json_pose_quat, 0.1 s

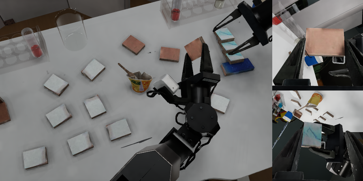R 404 -265 166, 7 75 -66, -83 -33 -45, 62. L 392 -182 160, 92 -34 18, -30 -33 89, 56. Camera 78 73 741, 42 -14 -90, -32 -95 0
{"right": {"position": [0.404, -0.265, 0.166], "rotation": [0.375, -0.797, 0.442, 0.167], "gripper": 0.062}, "left": {"position": [0.392, -0.182, 0.160], "rotation": [0.523, 0.591, 0.244, 0.563], "gripper": 0.056}}

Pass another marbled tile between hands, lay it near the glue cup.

{"right": {"position": [0.403, -0.294, 0.156], "rotation": [0.357, -0.822, 0.425, 0.128], "gripper": 0.063}, "left": {"position": [0.399, -0.175, 0.140], "rotation": [0.481, 0.632, 0.219, 0.567], "gripper": 0.015}}
